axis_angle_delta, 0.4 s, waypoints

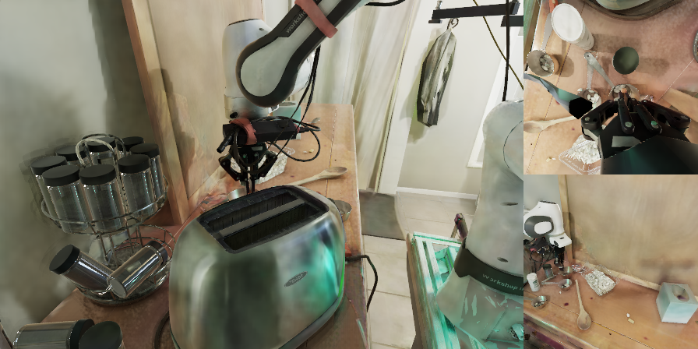R 484 -68 70, -1 1 -100, 84 54 0, 9. Camera 262 518 405, 28 -86 -43, -95 -31 -2

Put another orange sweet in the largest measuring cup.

position: 1.0 -0.3 -2.2; rotation: -0.18 -0.06 -0.98 4.4; gripper: 0.0
